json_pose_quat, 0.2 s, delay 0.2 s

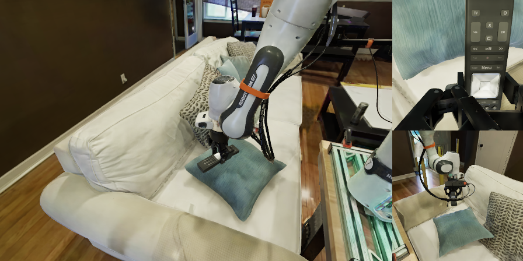R 500 -29 255, -1 -4 -100, -82 57 -2, 47. Camera 351 552 844, 31 -73 -60, -92 -38 -1
{"arm": {"position": [0.500, -0.029, 0.255], "rotation": [0.013, 0.464, -0.886, 0.017], "gripper": 0.047}}

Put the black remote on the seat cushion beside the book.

{"arm": {"position": [0.479, -0.102, 0.256], "rotation": [0.008, 0.391, -0.920, 0.015], "gripper": 0.006}}
